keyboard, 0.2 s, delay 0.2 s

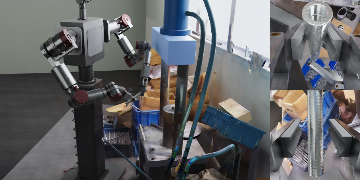R -10 769 1951, 39 51 76, 62 47 -63, 40. L 49 755 1990, -15 87 -46, 27 -41 -87, 24. Camera 1029, 0 34 94, 100 0 0

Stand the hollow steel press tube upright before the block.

R> r1 z5 L> x24
